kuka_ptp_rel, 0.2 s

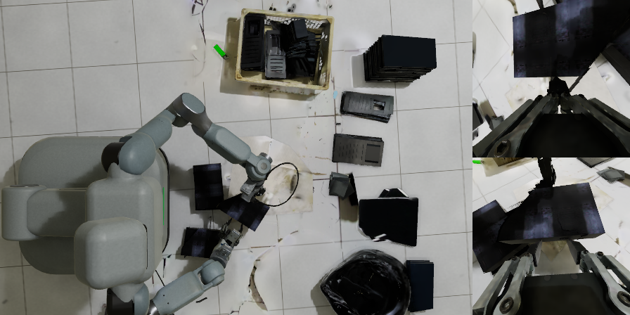R joints -73 57 4 98 -1 -25 -33, 347 -87 119, 35 55 -76, 84 -54 -1, 52. L joints 35 -61 21 -78 30 -7 63, 424 31 128, 0 -46 -89, -80 53 -27, 0. Camera 299 240 2021, 3 -2 -100, 100 -1 3

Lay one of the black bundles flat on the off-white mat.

R: PTP_REL {A1 2.02, A2 3.94, A3 -1.24, A4 -2.09, A5 -0.88, A6 -1.87, A7 2.30}
R: GRIP(50.5)
L: PTP_REL {A1 -1.52, A2 0.34, A3 0.14, A4 3.35, A5 1.30, A6 -4.68, A7 -1.91}
